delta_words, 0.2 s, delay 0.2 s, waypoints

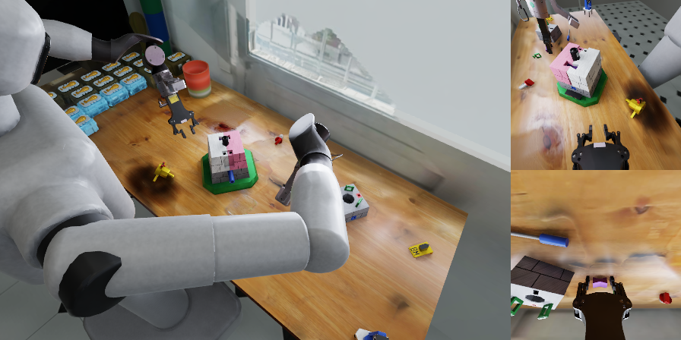R 184 721 520, 17 97 19, -75 0 66, 50. L -236 659 696, 34 82 -46, -81 0 -59, 29. Camera 735, 0 78 62, 100 0 0

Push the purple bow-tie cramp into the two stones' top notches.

R left 1 near 2 tipaway 1 close 41 L right 0 open 1
